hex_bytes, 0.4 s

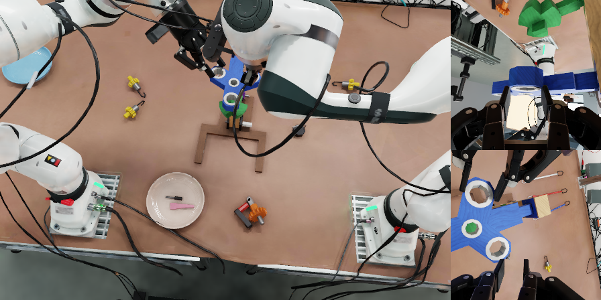R 90 653 504, 15 89 43, 39 -45 80, 28. L -15 697 522, 59 62 -51, 61 7 79, 42. Camera 1153, 1 92 39, 100 -1 0

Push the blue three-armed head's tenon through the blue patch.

800800800800800800B148468437E97C275B83CFC6
